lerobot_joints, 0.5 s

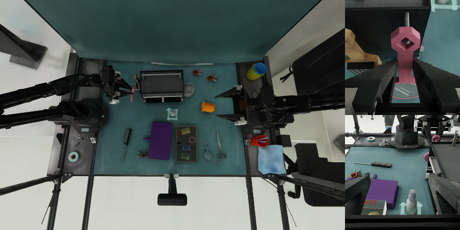R joints 1 -55 70 -2 -9 1, -8 -182 271, -3 99 -11, 100 3 2, 67. L joints 46 -33 67 -69 35 96, 106 212 135, 3 -77 -64, -100 -4 0, 15. Camera -154 5 783, 21 -1 -98, 1 -100 1
{"right_j1.pos": 1.4, "right_j2.pos": -54.7, "right_j3.pos": 70.2, "right_j4.pos": -1.5, "right_j5.pos": -9.4, "right_j6.pos": 0.7, "right_grip.pos": 100, "left_j1.pos": 46.3, "left_j2.pos": -32.5, "left_j3.pos": 66.9, "left_j4.pos": -68.8, "left_j5.pos": 35.1, "left_j6.pos": 96.4, "left_grip.pos": 23}

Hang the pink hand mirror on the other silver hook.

{"right_j1.pos": 1.4, "right_j2.pos": -54.7, "right_j3.pos": 70.2, "right_j4.pos": -1.5, "right_j5.pos": -9.4, "right_j6.pos": 0.7, "right_grip.pos": 100, "left_j1.pos": 46.6, "left_j2.pos": -23.7, "left_j3.pos": 72.2, "left_j4.pos": -104.1, "left_j5.pos": 39.3, "left_j6.pos": 132.3, "left_grip.pos": 0}
